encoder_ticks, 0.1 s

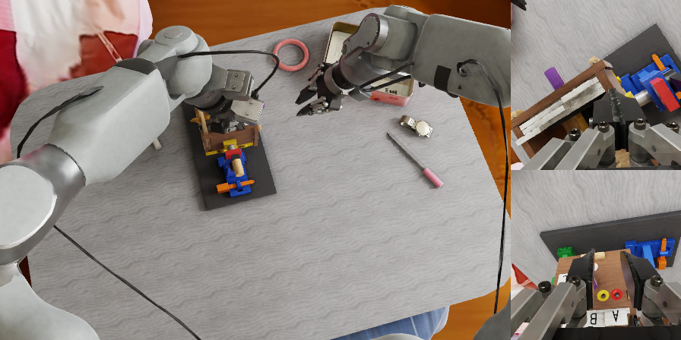R joints -126 -59 57 81 -100 6 37, 567 -153 177, 12 46 -88, -98 21 -3, 25. L joints 140 75 -90 -70 -41 9 57, 553 -28 191, 1 -27 -96, -86 48 -14, 0. Camera 106 63 1254, 31 -9 -95, -26 -97 0
620,1381,2692,2968,915,2117,2469,25,3642,2899,1028,1250,1587,2151,2695,0

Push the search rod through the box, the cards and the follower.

645,1424,2672,3023,920,2130,2436,25,3644,2900,1031,1250,1587,2152,2697,0
